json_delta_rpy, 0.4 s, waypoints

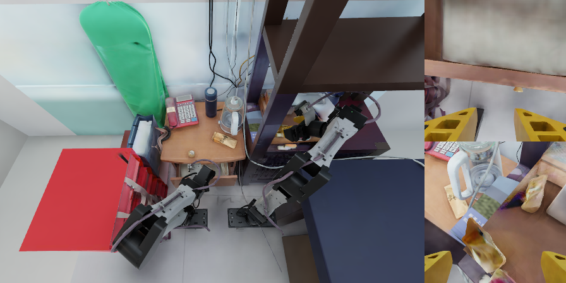R 317 -296 620, 59 51 -62, 64 -77 -2, 71. L 163 95 346, 41 6 -91, 15 -99 0, 28. Camera -95 24 1236, 48 0 -88, -1 -100 0

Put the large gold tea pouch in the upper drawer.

{"right": {"position": {"x": 0.0, "y": 0.0, "z": -0.1}, "rotation": {"roll": 0.1, "pitch": 0.1, "yaw": 0.0}, "grip": 0.74}, "left": {"position": {"x": 23.2, "y": 12.0, "z": 16.7}, "rotation": {"roll": 0.0, "pitch": 0.8, "yaw": -6.9}, "grip": 0.25}}
